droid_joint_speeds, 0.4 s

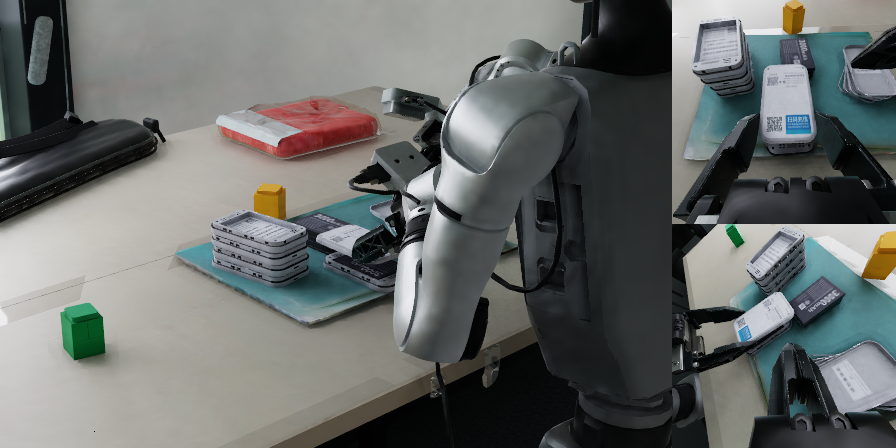R joints -55 -44 29 10 37 59 54, 325 -53 67, 11 74 -66, 84 -42 -33, 0. L joints -20 10 -34 -32 -62 52 80, 271 26 44, 81 -1 -59, 0 -100 2, 59. Camera -626 849 550, 71 -60 -37, -65 -76 0

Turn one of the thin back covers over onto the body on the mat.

[-0.06, 0.00, 0.07, 0.00, -0.04, 0.00, 0.02, 1.00, 0.01, -0.02, 0.01, 0.00, 0.02, 0.01, -0.01, 0.41]
